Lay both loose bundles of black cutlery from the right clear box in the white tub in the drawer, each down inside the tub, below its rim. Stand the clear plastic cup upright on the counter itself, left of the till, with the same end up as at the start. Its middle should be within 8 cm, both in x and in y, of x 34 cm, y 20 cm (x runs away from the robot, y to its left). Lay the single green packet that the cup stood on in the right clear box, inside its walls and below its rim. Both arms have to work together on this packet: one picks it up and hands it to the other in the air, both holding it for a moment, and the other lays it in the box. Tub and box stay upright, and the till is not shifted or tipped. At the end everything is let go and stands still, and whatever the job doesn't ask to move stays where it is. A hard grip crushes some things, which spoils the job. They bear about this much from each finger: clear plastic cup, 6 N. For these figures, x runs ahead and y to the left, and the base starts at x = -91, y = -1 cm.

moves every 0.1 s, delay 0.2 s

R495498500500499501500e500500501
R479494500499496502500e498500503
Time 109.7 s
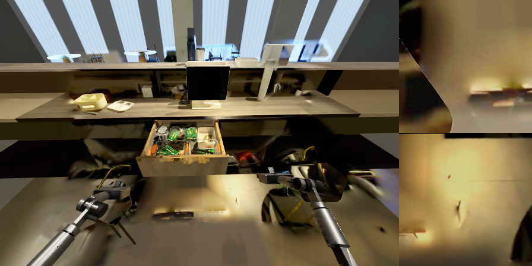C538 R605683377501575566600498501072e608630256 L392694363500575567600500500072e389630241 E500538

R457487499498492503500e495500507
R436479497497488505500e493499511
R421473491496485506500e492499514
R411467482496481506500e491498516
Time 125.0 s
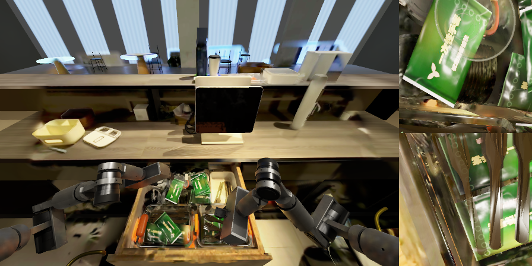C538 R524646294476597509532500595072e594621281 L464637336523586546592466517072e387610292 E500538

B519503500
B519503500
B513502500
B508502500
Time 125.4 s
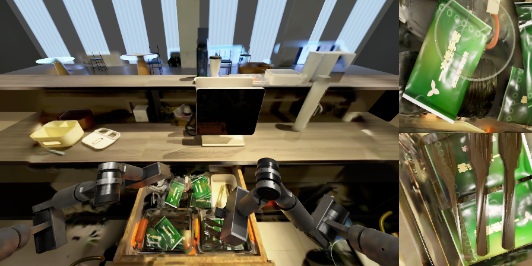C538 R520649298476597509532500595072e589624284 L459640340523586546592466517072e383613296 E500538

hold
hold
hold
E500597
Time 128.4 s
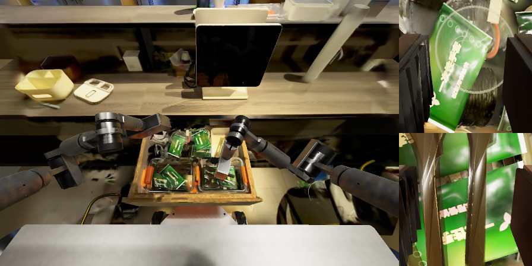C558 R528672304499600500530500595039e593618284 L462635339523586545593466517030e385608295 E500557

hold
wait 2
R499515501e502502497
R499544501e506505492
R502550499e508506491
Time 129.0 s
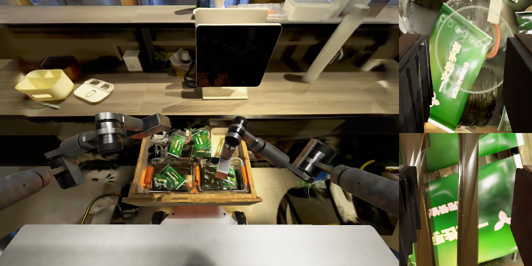C558 R527674306499600501530500595039e594618284 L462635339523586545593466517030e385608295 E500557

R504526497e504503495
R502505500e501500500
R503508499
hold
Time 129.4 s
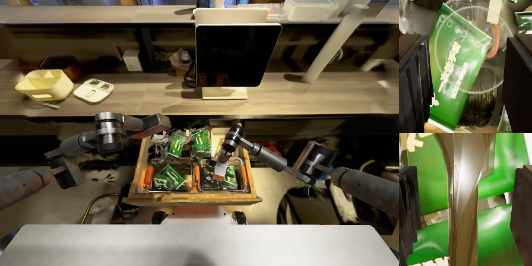C558 R527685305499600501530500595039e595619282 L462635339523586545593466517030e385608295 E500557

hold
R501500500500500500478
R501500500500500500478
R500500500500500500492
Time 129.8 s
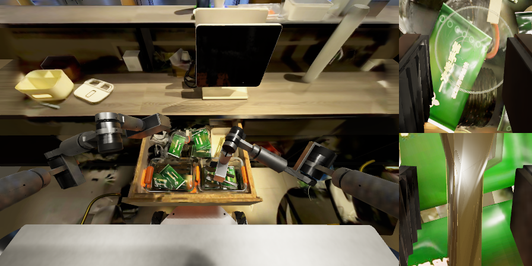C558 R528687305499600500530500595025e595620282 L462635339523586545593466517030e385608295 E500557

R500500500500500500493
R500500500500500500493
R500500500500500500493
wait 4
R499492500e498499502
R496470501e494495508
R495448501e489491514
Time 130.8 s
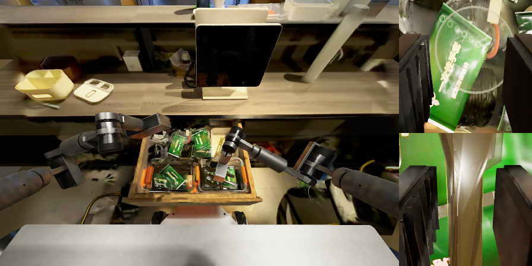C558 R529686305500600500530500595024e595619282 L462635339523586545593466517030e385608295 E500557

R497438502e487489516
R501443501e488489515
R502462501e492492510
R500485501e496497504
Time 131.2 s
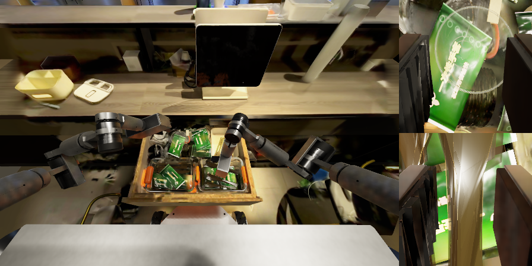C558 R529663304501600500530500595024e592616287 L462635339523586545593466517030e385608295 E500557

R499497500
hold
hold
hold
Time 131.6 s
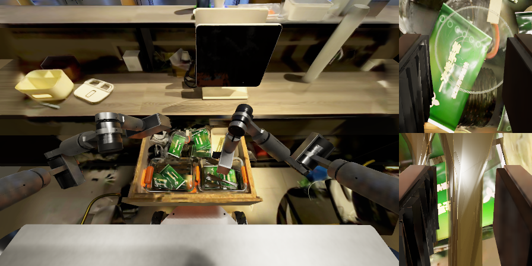C558 R529659305500600500530500595024e590615289 L462635339523586545593466517030e385608295 E500557

R499500504500503500490e499499501
R498499515500512501490e497498502
R496498529500522502504e495496504
R495498539500530503500e494494506
R497498546500536503490e493493507
R501499550499540503490e492492508
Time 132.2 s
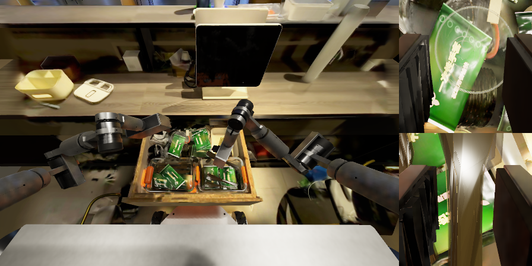C558 R528659313498600500552501585024e589614290 L462635339523586545593466517030e385608295 E500557

R504500549498541504504e492492508
R506502544497539503500e493492507
R507504537497535502490e493492507
R507504530497530502490e494493506
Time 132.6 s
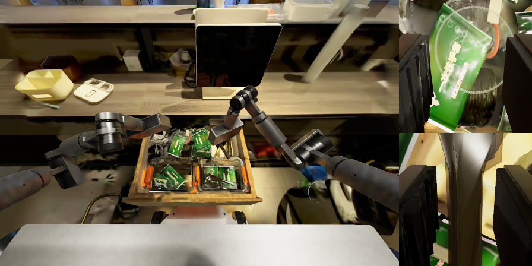C558 R529659336493600501594506534024e585610294 L462635339523586545593466517030e385608295 E500557

R506503521497522501490e496494505
R504502512498513501490e497496503
R501501504499505500490e499499501
R500501500500501500504
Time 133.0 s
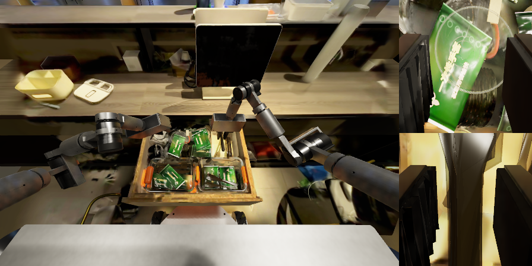C558 R532660345492600500600508502024e583608296 L462635339523586545593466517030e385608295 E500557

hold
R500500500500500500490
hold
hold
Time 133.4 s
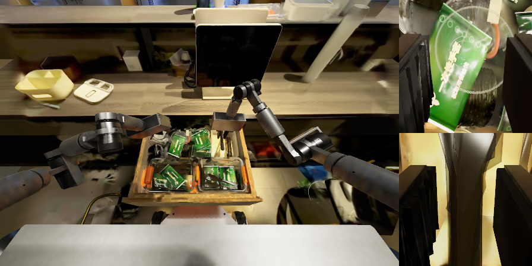C558 R532660346491600501600509499024e583608296 L462635339523586545593466517030e385608295 E500557

R499509501e501501499
R497531503e501504496
R497556502e501507492
R500569498e502508490
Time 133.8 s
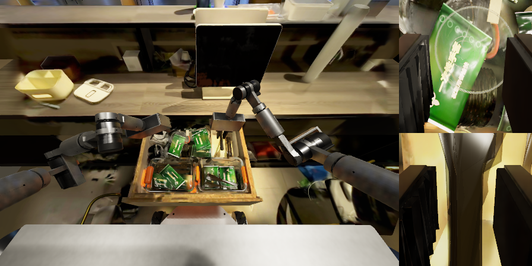C558 R531663347491600502600509499024e583608295 L462635339523586545593466517030e385608295 E500557

R504564495e502508491
R506543495e501505493
R504518496e500502497
R501504498
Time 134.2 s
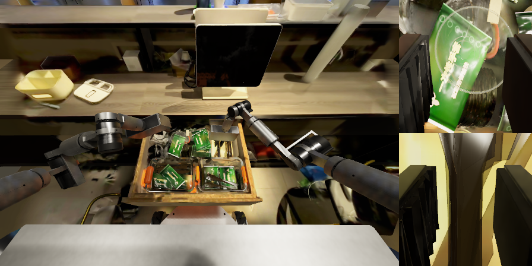C558 R531689347491600501600509499024e584611292 L462635339523586545593466517030e385608295 E500557

hold
hold
hold
hold
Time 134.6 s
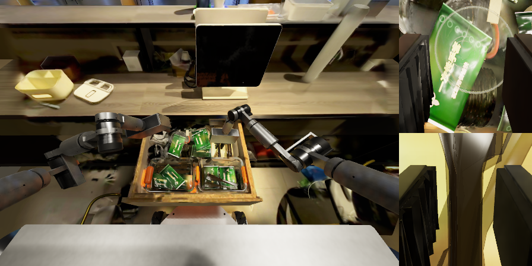C558 R532692346492600500600508499024e584611291 L462635339523586545593466517030e385608295 E500557

R500500500500500500514
R500500500500500500513
R500500500500500500505
hold
hold
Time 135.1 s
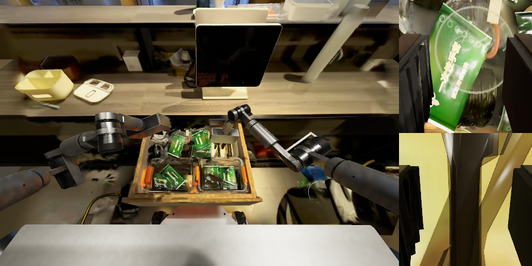C558 R532692346492600500600508499037e584611291 L462635339523586545593466517030e385608295 E500557

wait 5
R498491500e500499501
R496467502e499496504
R495443503500499501500e498493508
R498431503e497492510
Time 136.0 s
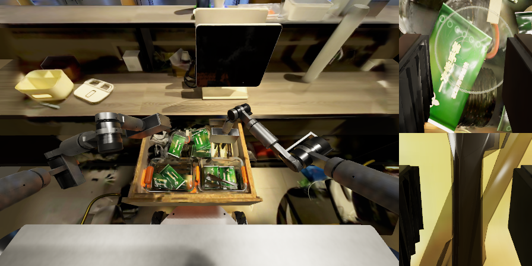C558 R532688345492600500600508500037e584611292 L462635339523586545593466517030e385608295 E500557

R502437501e497492509
R503458500e498494506
R502483500e499497503
R500497500
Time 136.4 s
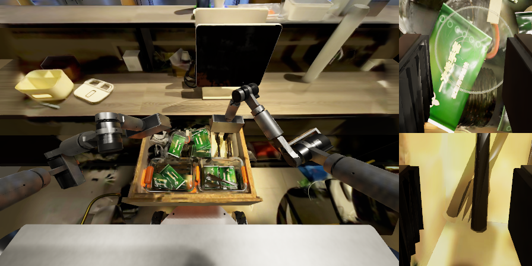C558 R531662346491600500600509501037e583608295 L462635339523586545593466517030e385608295 E500557

hold
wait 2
R499499496501496499500e500501499
R494497483503484498500e503505496
R488496465505469498500e507509492
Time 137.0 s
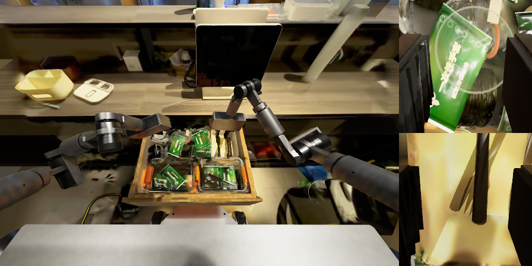C558 R531660346491600501600509502037e583608295 L462635339523586545593466517030e385608295 E500557

R486498446505457497500e511513489
R489502429504448496500e513514487
R496505419502445495500e514513487
R504507419500449495500e513512488
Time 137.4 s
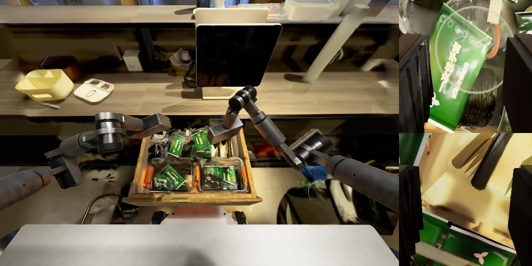C558 R526658328494600503586504551037e586611292 L462635339523586545593466517030e385608295 E500557

R509507433499459496500e511509490
R508505458499474497500e507505494
R504502484500490499500e502502498
R501501497
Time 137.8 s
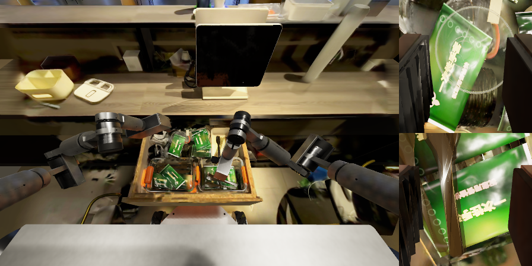C558 R527661298499600501534500594037e591616288 L462635339523586545593466517030e385608295 E500557

hold
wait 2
R500514499e504503496
R505547497e517510485
R514571494499499499500e527515476
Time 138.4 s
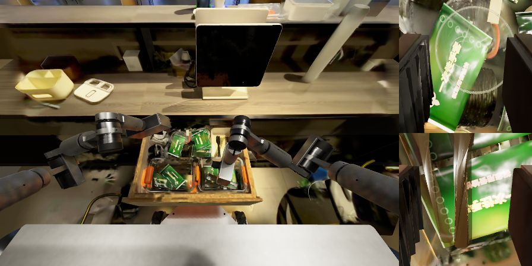C558 R527663296498600501530499596037e594617285 L462635339523586545593466517030e385608295 E500557

R517560492e523512479
R511527494e511505491
R503506498
hold
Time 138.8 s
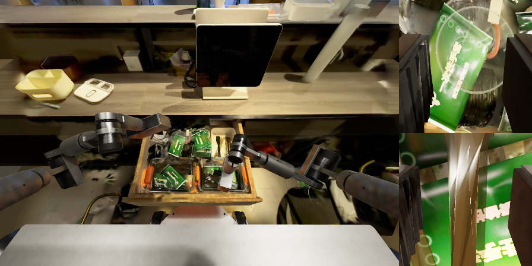C558 R533685293500600499529500596037e600621279 L462635339523586545593466517030e385608295 E500557

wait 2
R500501500
R500502500
R500503500
R500503500
R500502500
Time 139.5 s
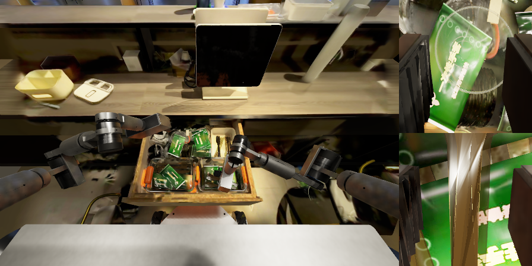C558 R532685293499600500528501596037e601621279 L462635339523586545593466517030e385608295 E500557

R500501500500500500475
R500501501500500500475
R502502499500501500492
R501500499500501500493
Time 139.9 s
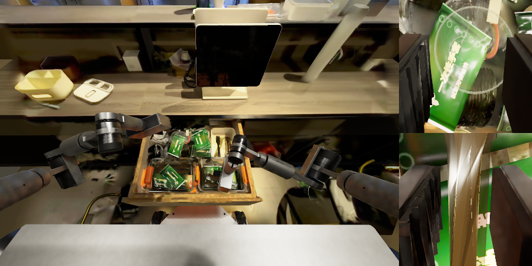C558 R531685293499600499526501597020e601621279 L462635339523586545593466517030e385608295 E500557

R500500501500501500493
R500500500500500500493
hold
hold
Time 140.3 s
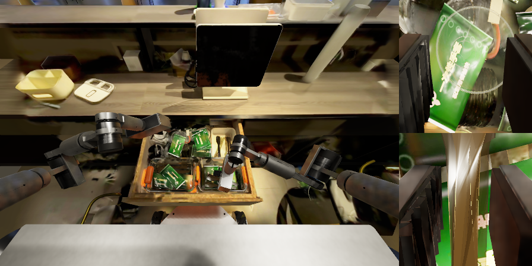C558 R532685293499600500527500596020e601621279 L462635339523586545593466517030e385608295 E500557

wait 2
R498492501e497499503
R496471501e492496509
R495450500499501500490e487492515
R496440501e484490518
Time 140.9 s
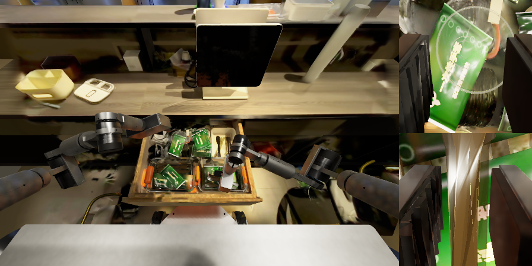C558 R533681293501600499528500596020e600620281 L462635339523586545593466517030e385608295 E500557

R500445502501499501490e486490516
R502464501e491493511
R500486501e496497505
R499497500
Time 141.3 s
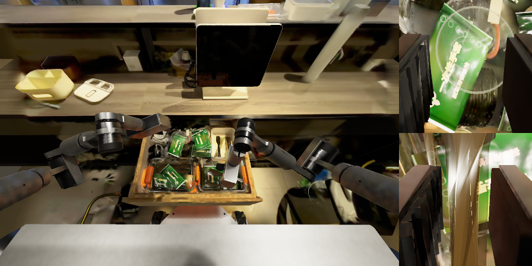C558 R532659294500600500528500596020e595617286 L462635339523586545593466517030e385608295 E500557

hold
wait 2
R499500508501505500490e498499501
R495499529502517500490e494496505
R494498554503532500490e489492510
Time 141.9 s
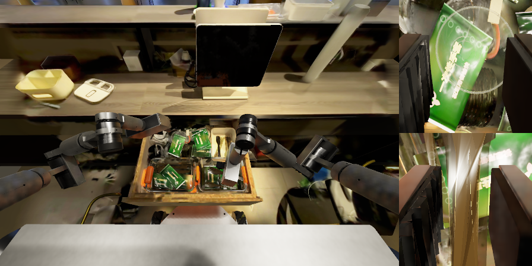C558 R532659295500600500530500595020e593616288 L462635339523586545593466517030e385608295 E500557

R497498572504543500490e485489513
R504498579503548499490e483486515
R511500575501550498490e481484516
R516502563500547498500e482484515
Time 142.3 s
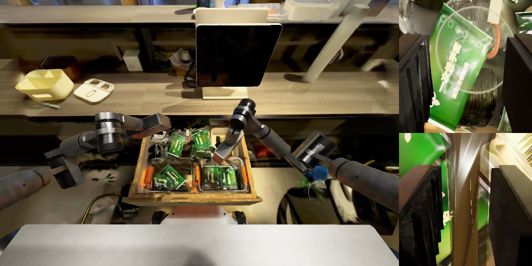C558 R532659323502600505579495561017e589612292 L462635339523586545593466517030e385608295 E500557

R518504548499540497500e485485513
R516504532499530497500e488488510
R509503517499517498495e493492506
R503501506499506500500e497497503
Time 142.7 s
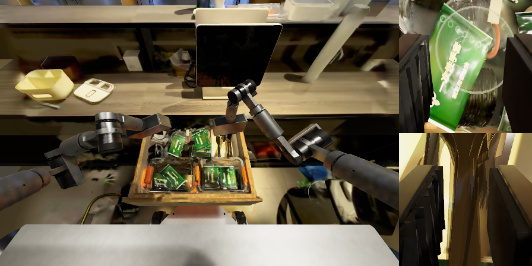C558 R539660343508600502599492510017e583607297 L462635339523586545593466517030e385608295 E500557

R500500501500501500494
R500500500500500500493
R500500500500500500493
R500500500500500500493
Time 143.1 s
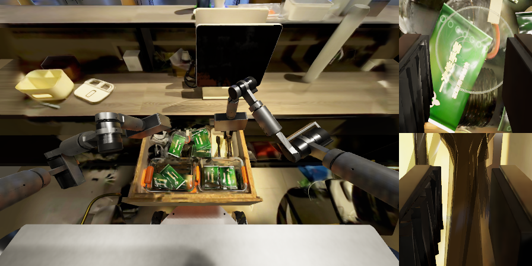C558 R540660346509600500600491500020e582605298 L462635339523586545593466517030e385608295 E500557

hold
R499507501e499501499
R498524503e499503496
R497544503e499506493
R499557500e498507491
R502560496e498508490
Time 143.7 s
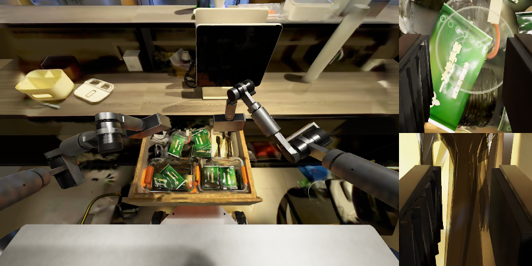C558 R539669348508600501600492499020e581606297 L462635339523586545593466517030e385608295 E500557

R504552494e498506491
R504534494499500499504e499504495
R502514496499500500490e499501498
R501502500
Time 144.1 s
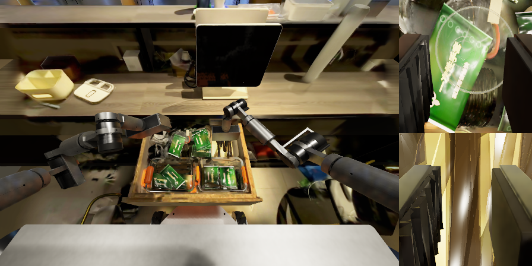C558 R540690347508600501600492500020e580609294 L462635339523586545593466517030e385608295 E500557

hold
R501502499
R501502499
hold
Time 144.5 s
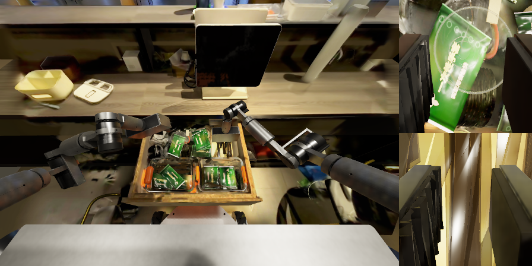C557 R539690347507600501600493500020e580609294 L462635339523586545593466517030e385608295 E500557

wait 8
R500501499500500499514
R500501499500500499511
hold
R500502499
R500502499
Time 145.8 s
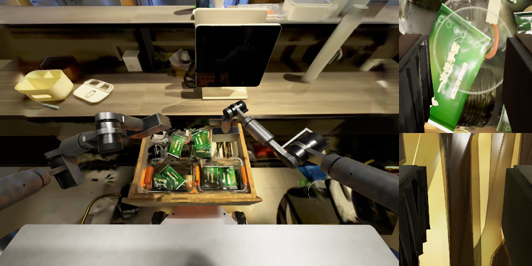C557 R540690348509600501600491500031e580608294 L462635339523586546593466517030e385608295 E500557

hold
R501501499
R500501499
R500502498
R500502498
R500502499
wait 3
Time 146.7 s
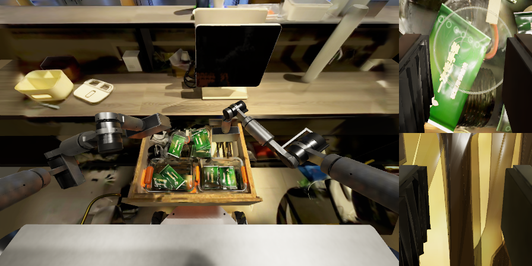C557 R540690348509600501600491500031e580608294 L462635339523586546593466517030e385608295 E500557

hold
R501501499
hold
R500502499
R500502499
R499496499e501501500
R496481498e501500501
